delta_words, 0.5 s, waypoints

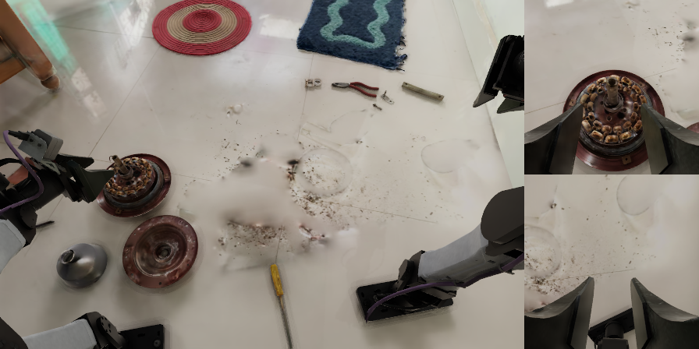R 432 392 407, 18 84 51, 93 3 -38, 38. L -363 533 355, 48 22 85, 87 1 -50, 60. Camera 704, 0 85 53, 100 0 0

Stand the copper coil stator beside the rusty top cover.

R right 4 up 8 near 4 tipaway 1 cw 1 tipright 2 open 1 L right 22 down 32 away 40 tipnear 2 ccw 1 tipright 1 close 15
